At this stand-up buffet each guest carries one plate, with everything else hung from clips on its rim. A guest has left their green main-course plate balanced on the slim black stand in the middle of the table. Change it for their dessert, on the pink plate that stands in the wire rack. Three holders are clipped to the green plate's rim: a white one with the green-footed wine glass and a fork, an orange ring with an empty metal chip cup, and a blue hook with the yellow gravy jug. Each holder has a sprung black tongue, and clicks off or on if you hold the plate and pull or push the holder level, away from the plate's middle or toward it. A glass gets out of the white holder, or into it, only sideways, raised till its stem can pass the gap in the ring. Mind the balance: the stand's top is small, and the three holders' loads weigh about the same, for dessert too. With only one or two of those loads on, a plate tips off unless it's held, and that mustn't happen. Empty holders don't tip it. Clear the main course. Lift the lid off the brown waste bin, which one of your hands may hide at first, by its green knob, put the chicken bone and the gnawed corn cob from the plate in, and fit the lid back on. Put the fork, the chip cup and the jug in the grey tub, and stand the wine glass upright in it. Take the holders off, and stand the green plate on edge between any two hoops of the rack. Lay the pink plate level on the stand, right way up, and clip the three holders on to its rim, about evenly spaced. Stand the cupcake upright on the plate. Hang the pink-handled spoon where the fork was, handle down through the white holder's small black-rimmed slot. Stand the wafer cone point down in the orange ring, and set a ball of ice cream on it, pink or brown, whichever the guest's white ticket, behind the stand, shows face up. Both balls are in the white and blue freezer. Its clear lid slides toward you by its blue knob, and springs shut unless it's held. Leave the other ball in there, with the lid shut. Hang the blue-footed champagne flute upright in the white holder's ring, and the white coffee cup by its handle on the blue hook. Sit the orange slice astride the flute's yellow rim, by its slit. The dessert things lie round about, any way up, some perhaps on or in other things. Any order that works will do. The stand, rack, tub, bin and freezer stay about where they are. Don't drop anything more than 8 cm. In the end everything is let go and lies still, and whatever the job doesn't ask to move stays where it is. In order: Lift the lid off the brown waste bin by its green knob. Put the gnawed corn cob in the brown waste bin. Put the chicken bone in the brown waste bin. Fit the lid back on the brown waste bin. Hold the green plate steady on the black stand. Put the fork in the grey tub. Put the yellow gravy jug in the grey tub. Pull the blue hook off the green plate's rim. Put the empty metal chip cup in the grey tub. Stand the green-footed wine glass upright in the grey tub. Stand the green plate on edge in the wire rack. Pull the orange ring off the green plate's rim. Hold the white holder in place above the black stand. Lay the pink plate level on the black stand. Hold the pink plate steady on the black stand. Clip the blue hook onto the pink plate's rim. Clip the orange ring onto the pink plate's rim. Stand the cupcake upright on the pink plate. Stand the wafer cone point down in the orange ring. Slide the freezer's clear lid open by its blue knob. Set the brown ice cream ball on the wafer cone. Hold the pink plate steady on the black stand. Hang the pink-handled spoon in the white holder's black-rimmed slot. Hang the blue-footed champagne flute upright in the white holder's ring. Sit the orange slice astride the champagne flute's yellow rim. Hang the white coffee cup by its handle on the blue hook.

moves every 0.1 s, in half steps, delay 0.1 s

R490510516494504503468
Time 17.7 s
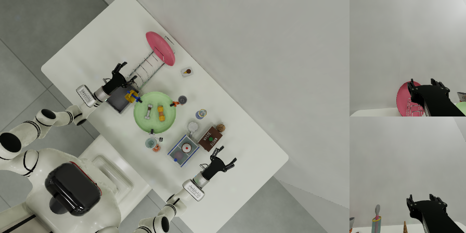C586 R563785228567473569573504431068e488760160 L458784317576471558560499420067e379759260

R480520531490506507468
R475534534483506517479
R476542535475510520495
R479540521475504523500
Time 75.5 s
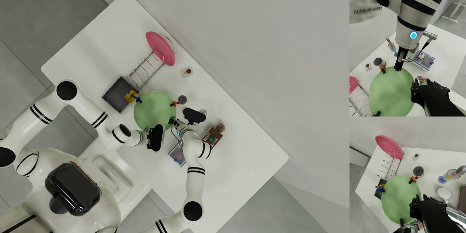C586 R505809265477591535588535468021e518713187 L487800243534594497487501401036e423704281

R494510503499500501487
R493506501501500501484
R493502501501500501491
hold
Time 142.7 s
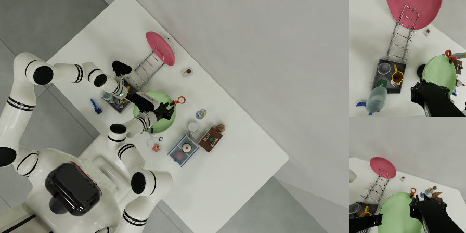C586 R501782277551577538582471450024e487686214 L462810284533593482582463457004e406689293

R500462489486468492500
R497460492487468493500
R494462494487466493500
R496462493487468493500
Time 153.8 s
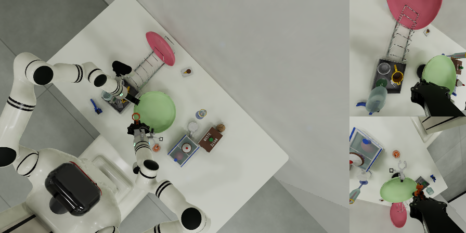C586 R463789260477582553403479491012e518694187 L462810284533593482582463457004e406689293

R465532482507482499490
R459546479510476496490
R459546476506478497490
R463550483507482496490
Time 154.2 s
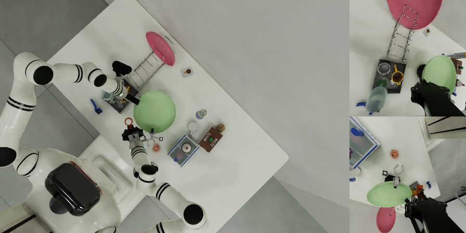C586 R455797255470580553406483472012e519706186 L462810284533593482582463457004e406689293

R465558487510480493490
R463566480510478493490e486566500
R475538489506488497490
R473536490506488497490
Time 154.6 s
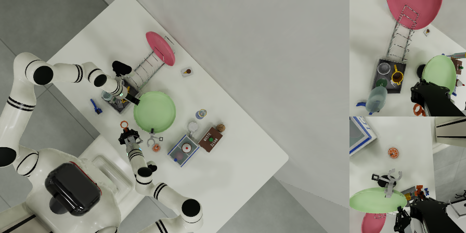C586 R450807253467578554409489460012e517717185 L462810284533593482582463457004e406689293

R470552490508482492490
R465568482508480492490
R470540490506488497490
R479542490503492500490
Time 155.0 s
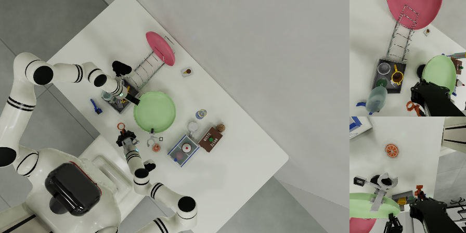C586 R445817251466576554414497449012e514726185 L462810284533593482582463457004e406689293

R483550494506490497490
R487542490501494499490e483528500
R487526496e489514506
R496524501
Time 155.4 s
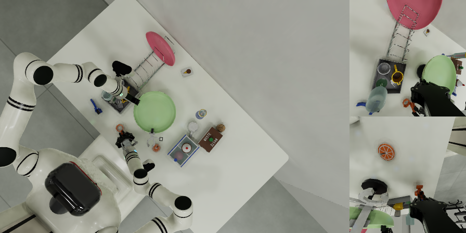C586 R442825250464576554416499445012e511733183 L462810284533593482582463457004e406689293

R499520499
R496512496
R497506497500500500514
R497502497500500500511
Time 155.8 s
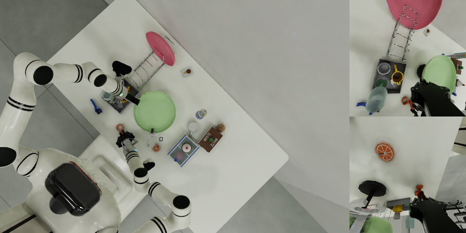C586 R442828250464576555416500445013e510735183 L462810284533593482582463457004e406689293

R499502496500500500508
hold
hold
hold
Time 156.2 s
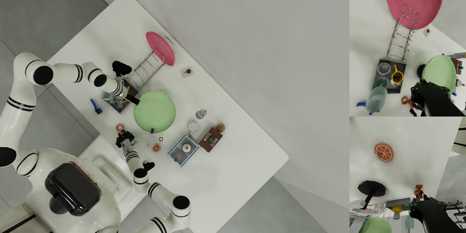C586 R442828250464576555416500445022e510735183 L462810284533593482582463457004e406689293

R506490492
R510478484
R518474482
R521474482
R517484489
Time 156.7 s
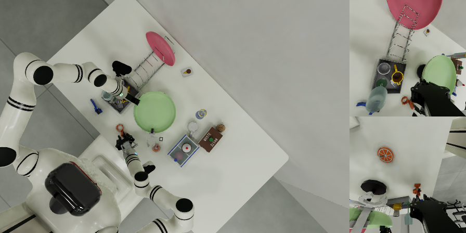C586 R443823246463575554417499445022e513732181 L462810284533593482582463457004e406689293

R511496497e504488504
R506500500e501492507
hold
hold
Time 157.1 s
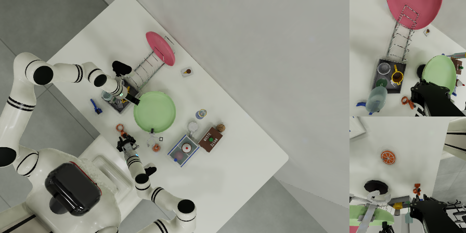C586 R444823245464576554416499445022e514730181 L462810284533593482582463457004e406689293

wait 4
R510490501496506499500
R521480501493512499500
R537464503490522496500
R552454501486530494500
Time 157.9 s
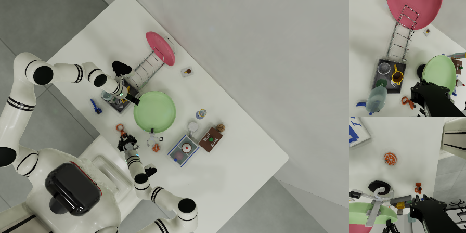C586 R448819246470579554412498453022e515725184 L462810284533593482582463457004e406689293

R555448501484532496500
R558448501484532493500
R557448500484532493500e494414542
R555448501483532494500e490404541
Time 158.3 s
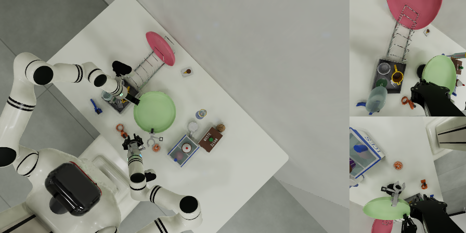C586 R459808245484586549403495477022e516711189 L462810284533593482582463457004e406689293

R558446504484530493500
R557444503484532493500
R551462500486526494500
R542478503490520496500
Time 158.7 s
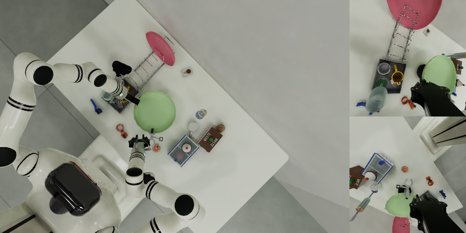C586 R468799245497591542400498496022e514696195 L462810284533593482582463457004e406689293

R533486501493518499500
R524488501494514497500
R516494501496508499500
R511500503497504500500
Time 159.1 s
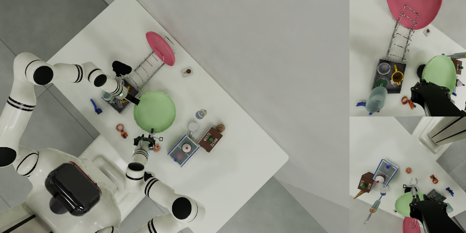C586 R475796246503593537400500508022e513690195 L462810284533593482582463457004e406689293

R513504501497506500500
R514504500497506500500
R513506499496506499500
R514506500496508499500e494494506
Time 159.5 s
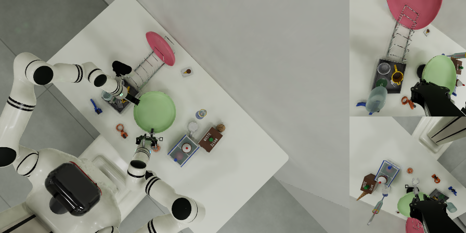C586 R477796246504594535401500512022e512690195 L462810284533593482582463457004e406689293

R510506499
R504504499
hold
hold
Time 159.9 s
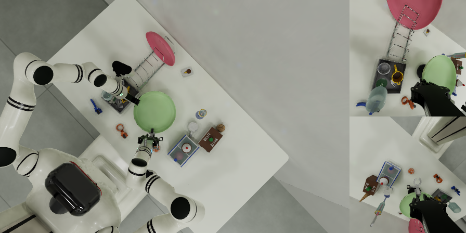C586 R479797246506594534401501514022e512689196 L462810284533593482582463457004e406689293

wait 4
R500512503
R500524508501496501500
R497530508
R499528507
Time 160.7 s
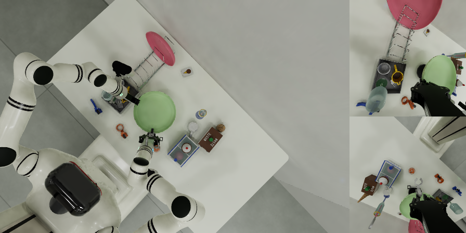C586 R480800247505594534401501513022e512691196 L462810284533593482582463457004e406689293

R496520504
R494512503
R496508501500500500492
R496506501500500500492
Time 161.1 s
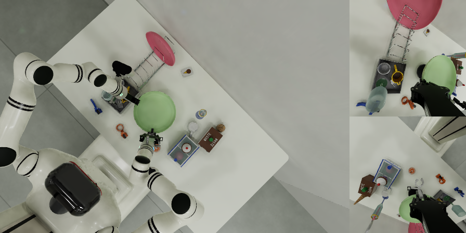C586 R480804248505594534401500513020e512694196 L462810284533593482582463457004e406689293

R497504500500500500481
R499502499500500500485
R499502499499500499489
R499502499499500499489
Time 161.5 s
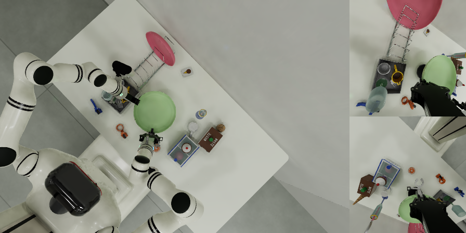C586 R479804248505594535401500513011e512695197 L462810284533593482582463457004e406689293

R499502499500500500489
R499500493
R499500484
R499502473
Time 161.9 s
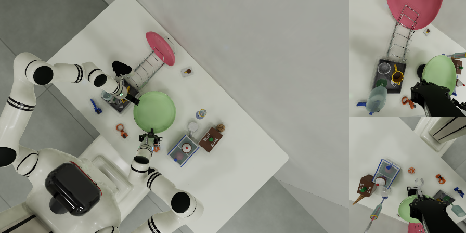C586 R479804248505594535401500513011e512695197 L462810284532593481582463457004e406689293

R499502467 L503498503
R500504475 L503498506
R501496484
R501492484
